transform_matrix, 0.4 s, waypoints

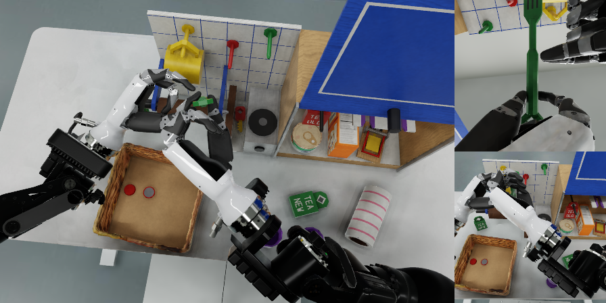R 397 55 334, 100 3 9, -4 99 11, 11, tips -3 149 193, -4 164 211, -19 118 166, -41 124 160, -62 131 156. L 407 79 296, 4 -97 24, 88 15 45, 23, tips 13 121 201, 14 165 216, 27 115 170, 49 119 164, 70 124 158. Camera 176 0 757, 32 3 -95, 13 -99 1
right matrix: 0.085 -0.041 0.996 0.397 0.112 0.993 0.032 0.055 -0.990 0.109 0.089 0.334; gripper: 0.011; thumb: -0.003 0.149 0.193; index: -0.004 0.164 0.211; middle: -0.019 0.118 0.166; ring: -0.041 0.124 0.160; little: -0.062 0.131 0.156
left matrix: 0.478 0.877 0.044 0.407 -0.193 0.154 -0.969 0.079 -0.857 0.455 0.242 0.296; gripper: 0.023; thumb: 0.013 0.121 0.201; index: 0.014 0.165 0.216; middle: 0.027 0.115 0.170; ring: 0.049 0.119 0.164; little: 0.070 0.124 0.158

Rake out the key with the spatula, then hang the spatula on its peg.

right matrix: 0.084 -0.024 0.996 0.401 0.097 0.995 0.016 0.047 -0.992 0.096 0.086 0.331; gripper: 0.000; thumb: -0.003 0.149 0.194
left matrix: 0.451 0.884 0.124 0.409 -0.098 0.187 -0.977 0.129 -0.887 0.428 0.171 0.281; gripper: 0.029; thumb: 0.013 0.122 0.200
